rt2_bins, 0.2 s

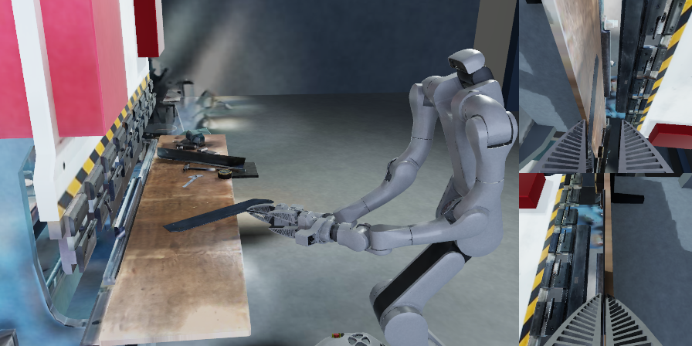R 516 -314 1, 90 -43 0, 0 0 -100, 2. L 443 -60 74, 79 -60 -10, 10 -3 99, 47. Base. Camera 555 1539 838, -4 -94 -34, -100 4 0

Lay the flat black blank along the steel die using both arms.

0 128 128 132 130 130 128 255 128 128 128 128 128 128 154 128 128 128
